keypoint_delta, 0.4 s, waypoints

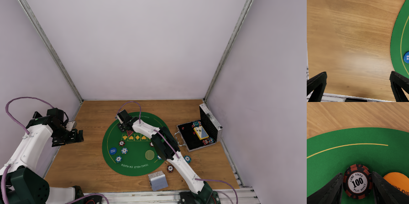R -222 793 515, -46 76 45, 70 0 72, 39. L -444 659 317, -3 99 16, 98 0 20, 88. Camera 817, 1 72 69, 100 -1 0

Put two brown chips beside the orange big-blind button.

R495505496500498500491498496 L500500500505500501496500499
